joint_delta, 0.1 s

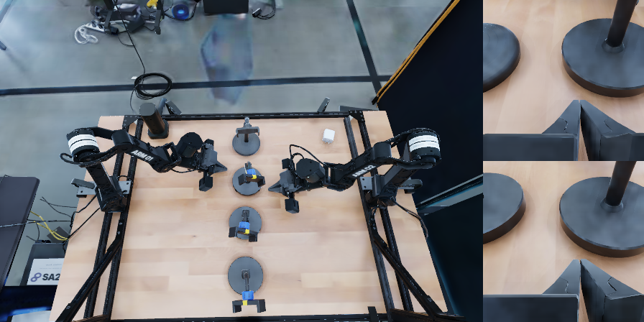R joints -7 97 21 42 -7 -5, 40 -93 31, 2 83 -56, 100 -1 1, 0. L joints 27 102 31 35 22 16, 123 80 31, 0 -83 -56, -100 0 0, 0. Camera -261 18 923, 42 0 -91, -2 -100 0

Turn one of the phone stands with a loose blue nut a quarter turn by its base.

R501510510495498503500 L500513513490503504500
